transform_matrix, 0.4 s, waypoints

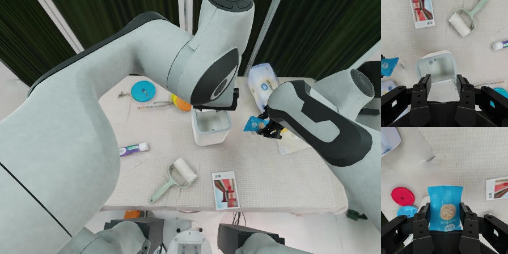R 421 -205 209, 9 33 -94, -100 6 -7, 42. L 405 -13 344, 0 0 -100, -2 100 0, 41. Camera 117 22 874, 38 3 -92, 8 -100 0
right matrix: -0.033 -0.995 0.089 0.421 -0.943 0.061 0.327 -0.205 -0.331 -0.073 -0.941 0.209; gripper: 0.042
left matrix: -1.000 -0.017 0.004 0.405 -0.017 1.000 0.000 -0.013 -0.004 0.000 -1.000 0.344; gripper: 0.041

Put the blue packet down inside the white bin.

right matrix: 0.033 -0.996 -0.084 0.436 -0.671 -0.084 0.736 -0.195 -0.740 0.032 -0.671 0.238; gripper: 0.003
left matrix: -1.000 -0.021 0.003 0.399 -0.021 1.000 0.002 -0.039 -0.003 0.002 -1.000 0.344
